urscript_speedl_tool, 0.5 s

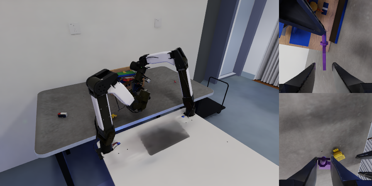R -45 539 967, -35 85 -38, 33 -27 -91, 15. L -55 543 893, -34 26 90, 37 92 -13, 22. Camera 666, 0 49 87, 100 0 0

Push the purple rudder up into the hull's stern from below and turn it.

speedl(in_tool([0.000, 0.000, 0.001, 0.00, 0.00, 0.00]), a=5) # right
rq_move(255) # right
speedl(in_tool([-0.002, 0.001, 0.049, 0.00, 0.00, 0.00]), a=5) # left
rq_move(194) # left
